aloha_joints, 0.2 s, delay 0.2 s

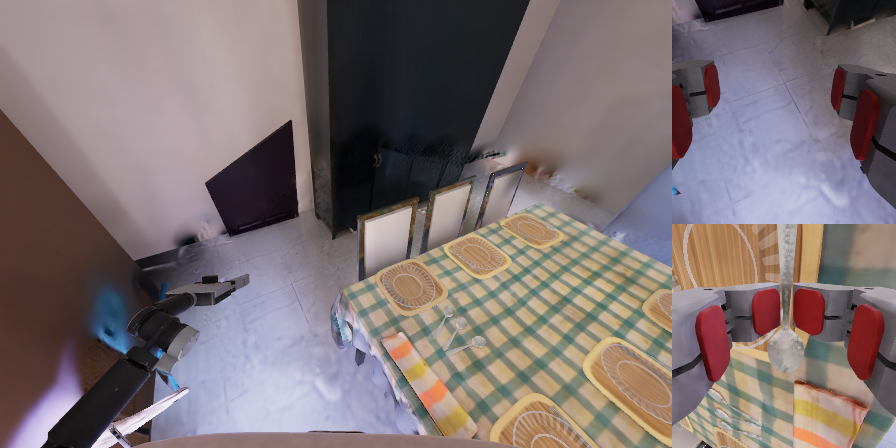R joints -165 76 -140 122 -78 -74 36, 72 -481 48, 31 -34 -89, -43 78 -45, 8. L joints -88 -92 109 -92 22 48 -30, 611 423 133, 74 2 -68, 3 -100 0, 106. Torso joints 235. Base. Camera 77 1 892, 76 1 -66, 1 -100 0
[-1.540, -1.598, 1.901, -1.613, 0.390, 0.830, -0.525, 1.00, -2.882, 1.321, -2.444, 2.137, -1.368, -1.296, 0.623, 0.08, 0.235, 0.000, 0.000, 0.000]

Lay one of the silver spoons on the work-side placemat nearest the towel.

[-1.540, -1.598, 1.901, -1.613, 0.390, 0.830, -0.525, 1.00, -2.873, 1.314, -2.449, 2.125, -1.363, -1.301, 0.633, 0.08, 0.235, 0.000, 0.000, 0.000]
